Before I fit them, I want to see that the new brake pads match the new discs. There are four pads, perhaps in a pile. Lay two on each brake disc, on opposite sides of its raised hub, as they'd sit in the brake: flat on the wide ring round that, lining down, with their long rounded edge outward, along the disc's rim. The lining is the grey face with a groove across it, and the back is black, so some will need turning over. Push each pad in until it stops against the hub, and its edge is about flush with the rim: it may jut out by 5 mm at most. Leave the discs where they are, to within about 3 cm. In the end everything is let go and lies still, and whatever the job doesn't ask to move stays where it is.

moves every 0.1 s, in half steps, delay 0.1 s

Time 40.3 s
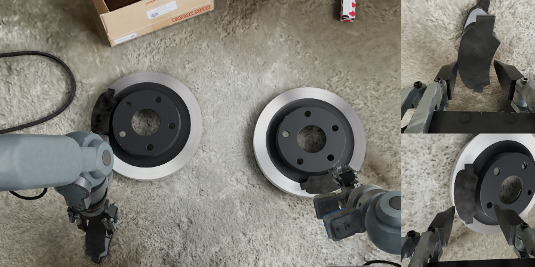C578 R566811291489593535470463588054e638696220 L444815265495594467599500484047e415660274

R505486497
R506486500
R506486500e489504472
R507492498e483510464
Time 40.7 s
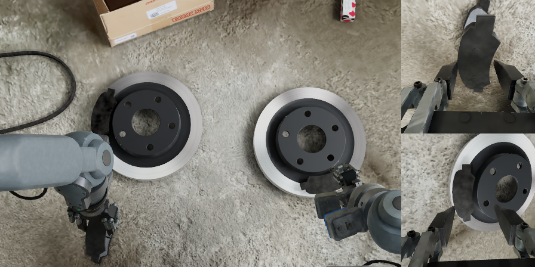C578 R566808292489593535470463588054e637696215 L444815265495594467599500484047e415660274

R505498497
R507500498
R506500500
R507500498
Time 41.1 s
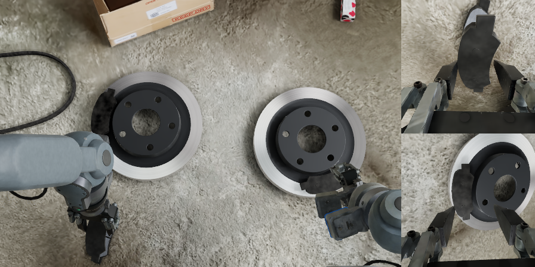C578 R566807292489593535470463588054e635697212 L444815265495594467599500484047e415660274

R507500498
R505502497
R502500499
hold
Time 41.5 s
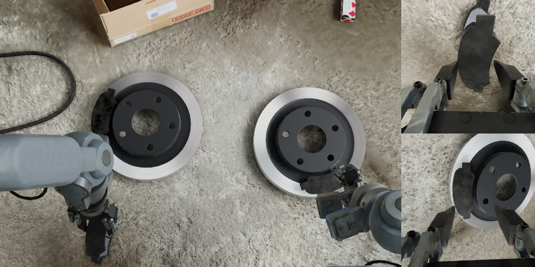C578 R566807291490593535470464588054e635697211 L444815265495594467599500484047e415660274

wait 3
L501492502504516499490
L503484505511532497490
L512480503514536496490
L515482500512536493490
L516484502510536493490
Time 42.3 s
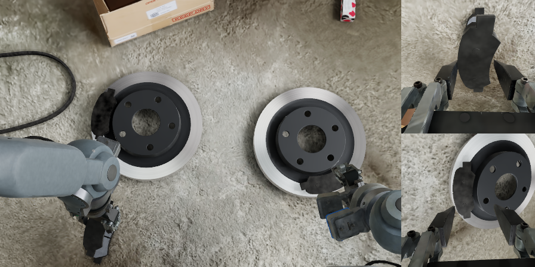C578 R566807291490593535470464588054e635697211 L445812268491597477593500463047e416656275

L515486506510536493490
L518488509510536493490
L518488509510536493490e493490496
L522488512511536491490e490492493
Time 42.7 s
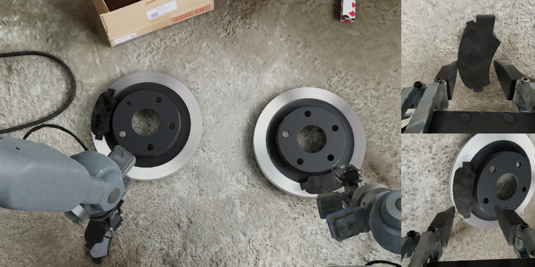C578 R566807291490593535470464588054e635697211 L447810271491599489580500439047e417652276

L523488513509534490490
L525490515507536491490
L522492517507538491490
L523492521507536491490e495492496
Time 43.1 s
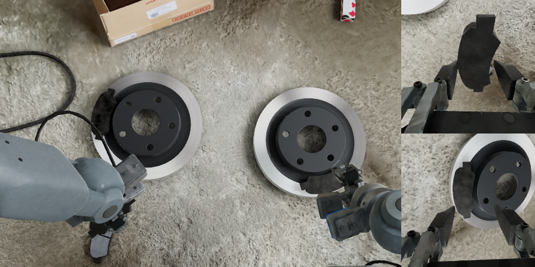C578 R566807291490593535470464588054e635697211 L452808275496600497560500420047e417649276

L521492522505536491490e490496493
L528492525503536490490
L529492529505536491490
L527494537504538493490e505496504
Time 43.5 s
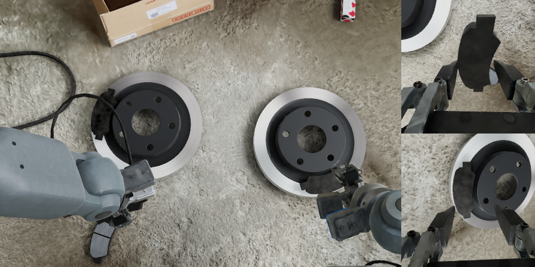C578 R566807291490593535470464588054e635697211 L458806279503600500536499407047e418648277

L524496534502538494490e498502499
L529496537504534495490
L531496538504536495490
L533496538501538496490e512504508
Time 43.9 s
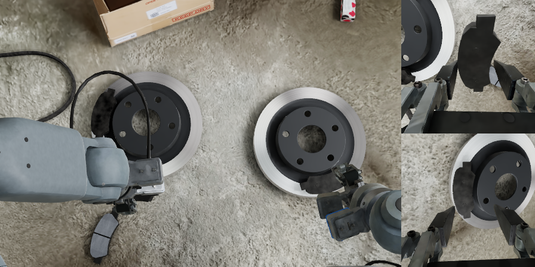C578 R566807291490593535470464588054e635697211 L463805285507600500512500401047e421647278

L528496541501538498490e501512502
L534498543501536496490
L536498541502538499490
L532500540502538501490e518514509
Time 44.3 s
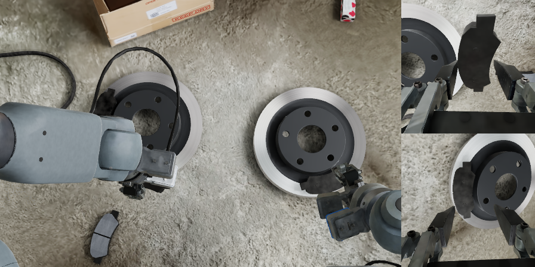C578 R566807291490593535470464588054e635697211 L469805291509600498483499401047e425647280

L529500539501538502490e507522504
L534502541504534501490
L539500540504538501490
L533502536503538505490e522520510
